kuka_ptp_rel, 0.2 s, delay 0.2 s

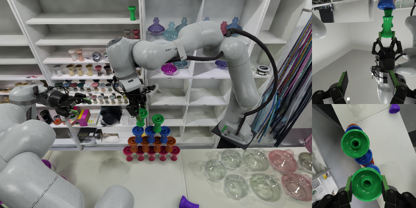R joints 34 27 38 -74 -5 85 -132, 257 90 570, -25 -10 -96, -38 92 0, 55. L joints 23 53 -46 -69 -37 46 -65, 448 268 605, -92 -38 0, 38 -92 0, 79. Camera -206 473 1136, 53 -55 -65, -72 -69 0

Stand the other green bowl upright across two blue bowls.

R: PTP_REL {A1 -0.14, A2 0.34, A3 0.09, A4 -0.14, A5 0.02, A6 0.18, A7 -0.23}
R: GRIP(14.8)
L: PTP_REL {A1 0.03, A2 -0.07, A3 -0.01, A4 -0.08, A5 0.01, A6 0.03, A7 0.03}
L: GRIP(79.7)
